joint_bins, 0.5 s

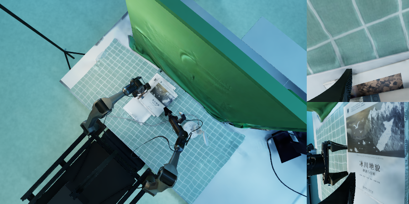R joints 13 124 -87 71 47 -25, 474 -49 95, 28 76 -58, -5 -60 -80, 99. L joints -10 130 -109 -4 67 -80, 465 211 23, 2 -9 -100, 95 -30 4, 100. Camera 385 22 1096, 7 6 -100, 67 -74 0

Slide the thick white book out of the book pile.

128 128 128 128 128 128 254 127 128 126 127 130 155 255
